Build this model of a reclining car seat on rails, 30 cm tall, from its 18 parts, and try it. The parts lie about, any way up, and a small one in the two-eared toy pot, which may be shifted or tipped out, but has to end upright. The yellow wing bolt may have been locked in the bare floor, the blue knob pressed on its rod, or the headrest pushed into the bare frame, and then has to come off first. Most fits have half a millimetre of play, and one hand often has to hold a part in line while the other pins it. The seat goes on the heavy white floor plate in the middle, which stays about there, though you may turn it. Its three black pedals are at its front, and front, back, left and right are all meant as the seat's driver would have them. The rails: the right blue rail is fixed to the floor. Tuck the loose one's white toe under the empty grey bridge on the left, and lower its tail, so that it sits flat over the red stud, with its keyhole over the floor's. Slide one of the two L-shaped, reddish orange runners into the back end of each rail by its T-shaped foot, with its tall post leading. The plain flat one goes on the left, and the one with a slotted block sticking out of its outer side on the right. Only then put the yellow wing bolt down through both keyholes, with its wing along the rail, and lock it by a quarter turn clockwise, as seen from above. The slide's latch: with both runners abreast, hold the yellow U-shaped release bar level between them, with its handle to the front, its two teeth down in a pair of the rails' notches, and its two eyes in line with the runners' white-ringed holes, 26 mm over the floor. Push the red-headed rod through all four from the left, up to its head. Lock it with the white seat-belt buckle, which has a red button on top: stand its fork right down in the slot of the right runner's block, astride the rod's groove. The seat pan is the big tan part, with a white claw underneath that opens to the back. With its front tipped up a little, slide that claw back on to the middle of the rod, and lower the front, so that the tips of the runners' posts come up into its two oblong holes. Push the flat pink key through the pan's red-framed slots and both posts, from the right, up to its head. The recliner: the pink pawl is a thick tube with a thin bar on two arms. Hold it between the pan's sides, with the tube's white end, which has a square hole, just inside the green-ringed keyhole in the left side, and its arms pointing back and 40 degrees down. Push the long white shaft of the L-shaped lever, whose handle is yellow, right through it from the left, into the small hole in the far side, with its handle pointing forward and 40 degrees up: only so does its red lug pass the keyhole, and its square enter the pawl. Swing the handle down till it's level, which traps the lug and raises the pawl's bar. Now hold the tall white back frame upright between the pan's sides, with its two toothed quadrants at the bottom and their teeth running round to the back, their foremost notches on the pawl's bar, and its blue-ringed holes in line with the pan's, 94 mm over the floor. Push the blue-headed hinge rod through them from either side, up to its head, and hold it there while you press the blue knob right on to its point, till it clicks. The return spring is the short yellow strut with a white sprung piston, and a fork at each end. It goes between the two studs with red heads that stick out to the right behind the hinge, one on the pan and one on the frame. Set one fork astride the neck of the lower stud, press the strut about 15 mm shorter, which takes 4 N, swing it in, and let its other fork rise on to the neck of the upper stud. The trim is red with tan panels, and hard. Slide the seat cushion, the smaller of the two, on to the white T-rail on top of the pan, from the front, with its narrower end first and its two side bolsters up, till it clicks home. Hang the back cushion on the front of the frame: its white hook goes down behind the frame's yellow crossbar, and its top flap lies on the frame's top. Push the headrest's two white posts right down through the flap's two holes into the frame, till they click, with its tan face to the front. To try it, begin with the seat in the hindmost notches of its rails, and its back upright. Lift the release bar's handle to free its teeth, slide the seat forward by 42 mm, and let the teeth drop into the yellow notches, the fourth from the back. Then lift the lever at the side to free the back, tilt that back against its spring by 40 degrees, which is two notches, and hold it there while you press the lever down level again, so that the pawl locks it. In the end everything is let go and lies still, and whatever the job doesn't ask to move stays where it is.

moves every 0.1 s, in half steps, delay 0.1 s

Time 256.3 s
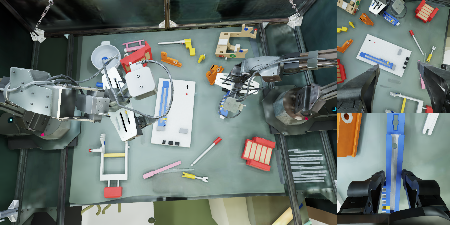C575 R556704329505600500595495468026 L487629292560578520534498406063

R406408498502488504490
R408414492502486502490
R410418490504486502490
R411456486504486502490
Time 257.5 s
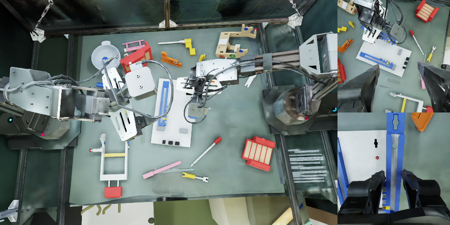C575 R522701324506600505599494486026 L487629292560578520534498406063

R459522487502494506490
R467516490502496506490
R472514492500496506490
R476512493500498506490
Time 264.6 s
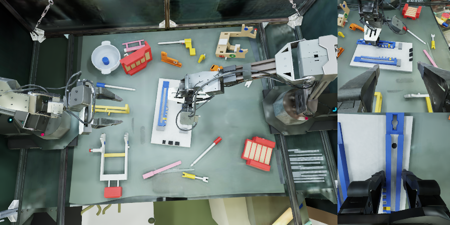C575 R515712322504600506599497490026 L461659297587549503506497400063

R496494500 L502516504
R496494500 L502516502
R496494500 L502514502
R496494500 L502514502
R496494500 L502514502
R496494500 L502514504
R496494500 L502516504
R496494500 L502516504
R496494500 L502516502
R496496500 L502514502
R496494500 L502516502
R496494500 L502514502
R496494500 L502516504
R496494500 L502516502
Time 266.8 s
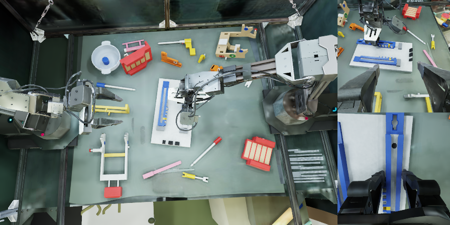C575 R515712322504600506599497490026 L461659297587549503506496400063

R498496500 L502514502
R496496500 L502516502
L502516504
R496496500 L502516504
L502516504
R498496502 L502516504
R494496502502500504490 L502514502
R490494501504502506490 L502516504
R492494501504502506490 L502514502
R496496500 L502514504
L502514504
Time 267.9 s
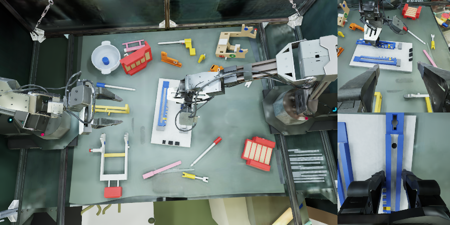C575 R514711322501600507599500490026 L461659297587549503506496400063

R504500502 L502514504
R504500502 L502516502
R506502502 L502514502
R504502502 L502514502
R506502502 L502514502
R506502502 L502514502
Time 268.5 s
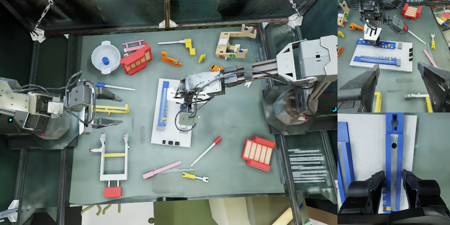C575 R514710322500600507599500490026 L461659297587550503506496400063

R506502502 L500512502
R504500502 L500512502
R506502504 L500512504
R504502502 L502512504
R504502502 L502510502
R504502502 L502510502
R504502502 L502510502
R504502502 L502510502
R504502502 L500512502
L500512502
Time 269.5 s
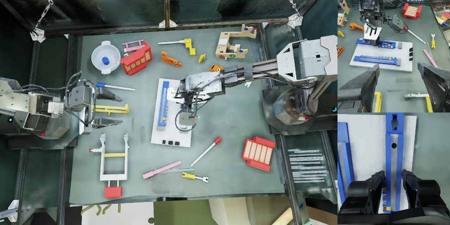C575 R514711322501600507599500490026 L461659297587550503506496400063

L502512502
L502510502
L500512502
L500512502
L502512502
L500512502
L502510502
L502510502
L502510502
L500512502
R500502498 L500512502
R500504496 L502512502
R500506496 L500512504
R500508494500500498490 L502510502
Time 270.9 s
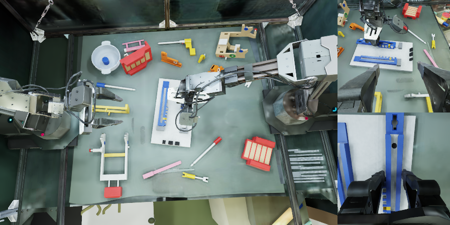C575 R514711322500600507599500489026 L461659297587550503506497400063

R503508490 L500512502
R501506486 L502510502
R501508484 L502510504
R499506486 L500512502
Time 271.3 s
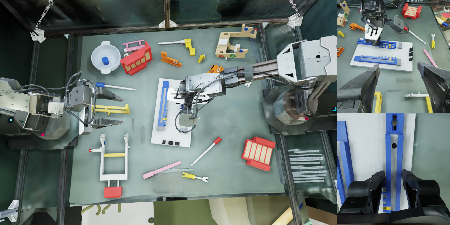C575 R514711321500600507599501489026 L461659297587550503506497400063

R501506486 L502510502
R501506486 L502510502
R501508486 L502510502
R501506488 L500512502
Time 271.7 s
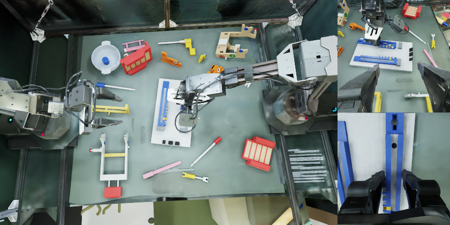C575 R514711321500600508599501488026 L461659297587550503506496400063

R501508486 L502510502
R499506486 L502510502
R501506488 L500510502
R499506488 L500512502
R499506488 L502510502
R499506488 L502512502
R501506488 L502510502
R501506488 L502510502
R499506488 L500512502
R500506492 L500512502
R500506496 L502510502
R502508498 L502512502
R504508500 L500512502
R504510498 L502510502
R502510496 L502510502
R502510492 L502510502
R503510488 L500512502
R501510486 L500512502
R501510486 L502510502
R503510484 L502512504
R503510486 L502512502
R501510486 L502510502
R503510486 L500512502
R501510484 L502510502
R503510486 L500512502
R501510484 L502510502
R503510486 L502510502
R503510486 L502510502
R503512486 L502510502
R501510484 L502510502
R503510486 L502510502
R501508486 L502510502
R501508490 L502510502
R502508494 L502510502
R504508496 L502510502
R504508500 L500512502
R504508498 L502510502
R504508494 L502512502
R504508492 L502510502
R505508488 L500512502
R503508486 L502510502
R503508484 L502512502
R503508484 L502510502
R503508484 L502510502
R503508484 L502510502
R503508486 L502510502
R502506492 L502510502
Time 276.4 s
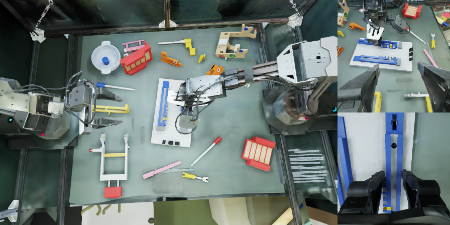C575 R514711319500600507599501490026 L461659297587550503506496400063

R504506502 L502510502
R504508502 L500512502
R504506502 L502510502
R504508502 L502510502
R504508502 L502510502
R504508502 L502510502
R504508504 L502510502
R504508502 L502510502
R504508502 L502510502
R504508502 L500508502
R504508504 L500506500
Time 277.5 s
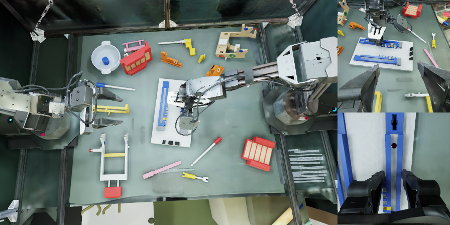C575 R514711318500600507599501490026 L461660297586550503506497400063

R504508502 L500506500
R504508504 L500506502
R504508502 L500506502
R504508502 L500506500
R504506504 L500504500
R504506502 L500506500
R504508502 L500504500
R504508502 L500504500
R504508504 L500506500
R504506502 L500506500
R504508500 L500506500
R502506496 L500504500
R502506494 L500504500
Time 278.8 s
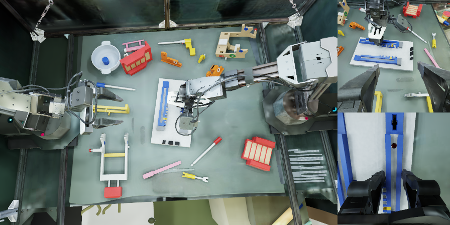C575 R514711318500600507599501489026 L461660297586550504506497400063

R502508494498498496490 L500506500
R500508494 L500504500
R500508494 L500504500
R500508494 L500504500
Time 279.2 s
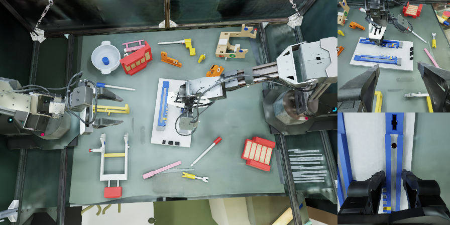C575 R514711318500600507599500489026 L461660297586550504506497400063

R500506494 L500504500
R500508494 L500506500
R500506494 L500504500
R500508494
R500508494
R500508492
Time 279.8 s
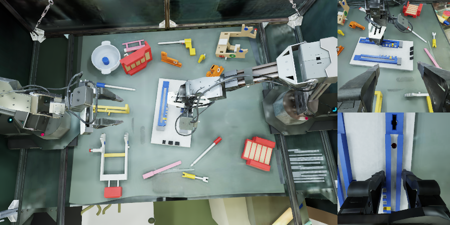C575 R514712318501600507599500489026 L461660297586551504506497400063

R500506494
R500504494
R500502494
R502502494
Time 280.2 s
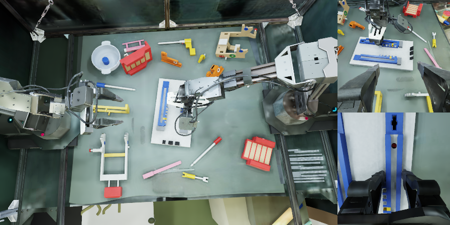C575 R514712318501600507599499489026 L461660297586551504506497400063

R502500494
R500500496
R500500496
R500500496
R502500496
R502500496
R500500496
R502500496
R500502498
R500502500500500498490
hold
R502504500
hold
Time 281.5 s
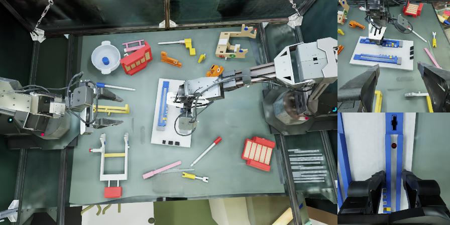C575 R514712318502600507599499489026 L461661297586551504506497400063

hold
R502502500500500500514
R502502500500500500513
R502502500500500500510
R501500512
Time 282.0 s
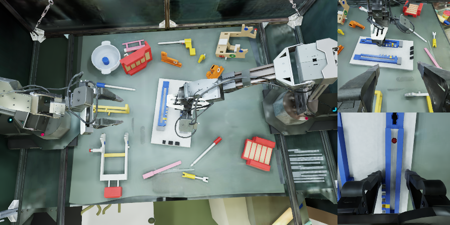C575 R514713316503600506600498491037 L461661297586551504506497400063

R501498518
R501498518
R501500518
R503500518
R501500518
R501498518
R501498518
R501500518
R501498518
R501498518
R501498518
R501498518
R501498518
R501498518
R501500516
R501500512
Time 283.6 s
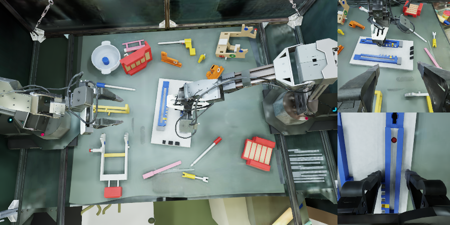C575 R514713316503600506600498491037 L461661297586551504506497400063

R499498510
R500498508
R499498510
R499498510
R500498508
R501500508
R500498508
R500498506
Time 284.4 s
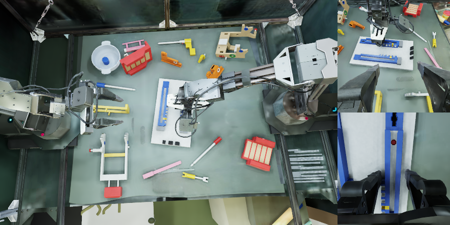C575 R514713317503600507600498491037 L461661297586551504506497400063

R500498506
R500498506
R500498506
R500486504 L505498512500496500500
R500476502 L508498525500492502500
R496454502500504502500 L515492551500482502500
R490434501500506504500 L522482569500476502500
R486442501500506506500 L519482555500482500500
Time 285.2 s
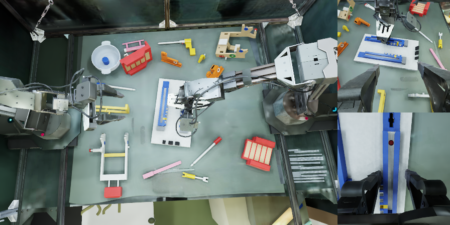C575 R515709317505600507599496490037 L462661305584553511515496401063

R479446509499514510500 L516482557500482500500
R475448514497522512500 L516478565500480500500
R477450519497522512500 L516480565500480500500
R472446524497528514494 L512482571500478500500
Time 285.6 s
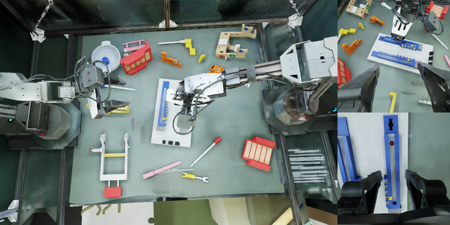C575 R514703319503600506598498480037 L464660316581555521528496404063

R468442528497534516494 L511482575500476502500
R473450522499526514500 L508480557500482500500
R474450526497526516500 L505482542500488500500
R470442528497532518500 L506482534502492498500
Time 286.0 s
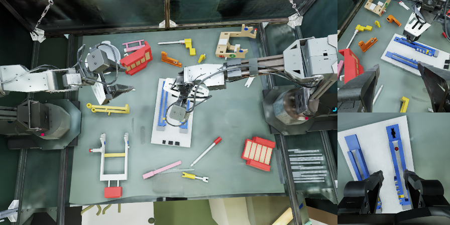C575 R511698322499600505593503464032 L465660325577557529538496408063

R470434536495540520500 L504484524500494498500
R471428540495542520500 L505484514
R471426540495540520500 L504484504
R474428538495540520500 L504484504
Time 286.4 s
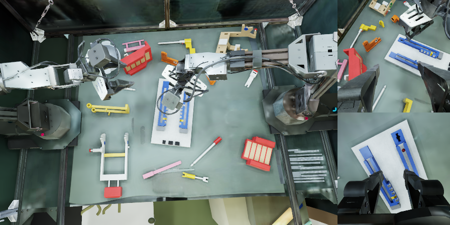C575 R508691328492600503581508443032 L465660328576557531541496409063

R475426541495540520500 L504484502
R477424541495540522500 L504486502
R477430541495540522500 L506484504
R479436541495542522500 L504486504
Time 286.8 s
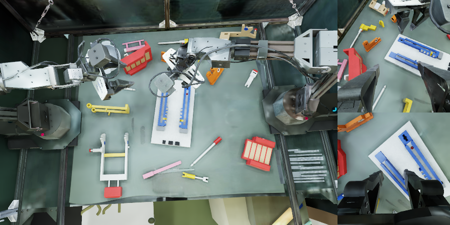C575 R505682335484599503564512424032 L465660328576557531541496409063

R475460543493540522500 L504486504
R473482546493540522500 L504484502
R473506548493540522500 L504484502
R475528547493540520500 L504484502
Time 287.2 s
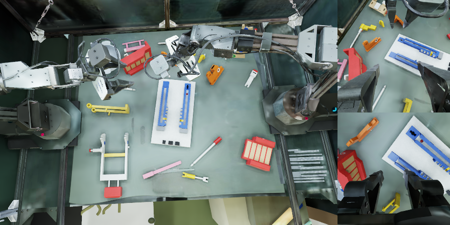C575 R502680342475597503542514410032 L465660328576557531541496409063

R479542547493540518500 L504484502
R483546547491540515500 L506484502
R487548549491540515500 L504484502
R491548550491540515500 L504484502
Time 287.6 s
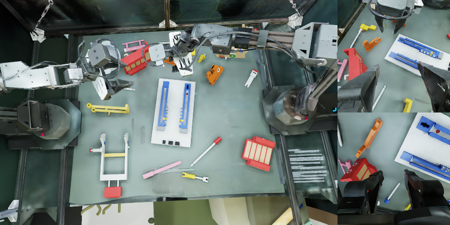C575 R499688349467594506518513402032 L465660328576557531541496409063

R493546550491540515500 L504484502
R495546550491540515500 L504484502
R497542550491540517500 L504484502
R499536546491536515500 L504486502
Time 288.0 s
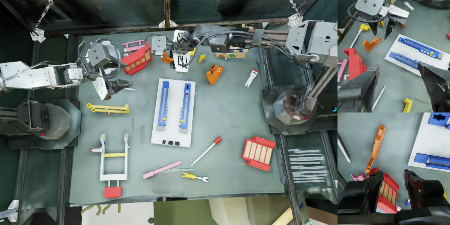C575 R498697357460591510494508401032 L465659328576557531541496409063

R500524536493526512500 L504488502
R500520530495522510500 L504488502
R500518524498520508500 L502488502
R501516522498518508500 L502490502
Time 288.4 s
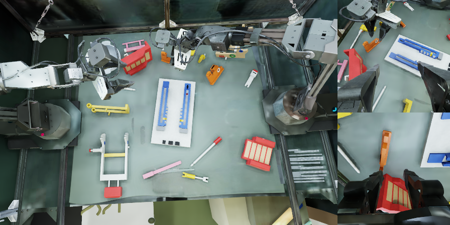C575 R498701362457589512479503402032 L465659328576557531541496409063

R501512522498514508500 L504490502
R503512520498512506500 L502490502
R501506516498510504500 L502490502
R499506512498510504500 L504490502
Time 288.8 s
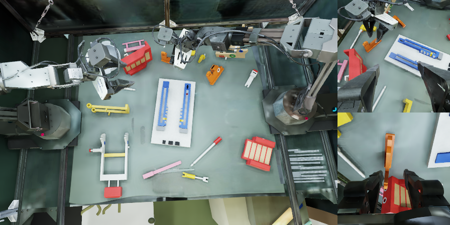C575 R499704365456588514473501404032 L465659328576557531541496409063

R499508514498512506500 L502488502
R501508516500512506500 L502488502
R501506514500508504500 L502488502
R499502510 L504490502
